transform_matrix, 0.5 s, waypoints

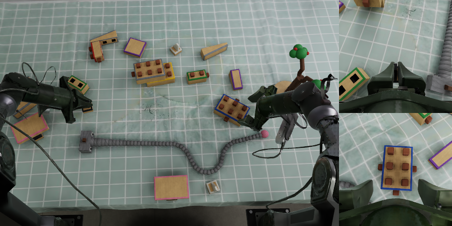R 325 -258 67, 24 41 -88, 87 -50 1, 78. L 368 230 62, 16 -60 -79, -97 -24 -1, 5. Camera 3 -12 856, 38 -1 -93, -3 -100 0
right matrix: 0.439 0.866 0.241 0.325 0.764 -0.501 0.407 -0.258 0.473 0.005 -0.881 0.067; gripper: 0.078
left matrix: 0.181 -0.971 0.156 0.368 -0.765 -0.239 -0.598 0.230 0.618 -0.012 -0.786 0.062; gripper: 0.005

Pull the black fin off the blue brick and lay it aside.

right matrix: 0.433 0.865 0.253 0.327 0.766 -0.501 0.402 -0.259 0.475 0.020 -0.880 0.069; gripper: 0.077
left matrix: 0.188 -0.970 0.156 0.370 -0.741 -0.245 -0.626 0.230 0.645 0.002 -0.764 0.042; gripper: 0.000
